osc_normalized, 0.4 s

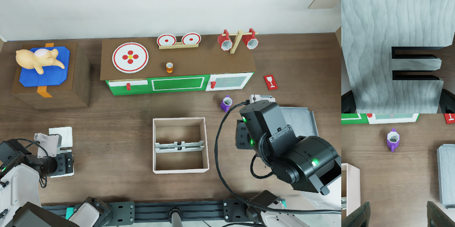R 225 -197 247, 53 -12 -84, -9 -99 9, 49. L 174 410 54, 26 7 -96, 9 -99 -5, 77. Camera 68 28 791, 35 -1 -94, -3 -100 0

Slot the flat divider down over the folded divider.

[0.109, 0.270, 0.171, 0.020, 0.251, 0.188, 0.35, 0.070, -0.094, 0.052, 0.059, -0.159, -0.283, -0.51]
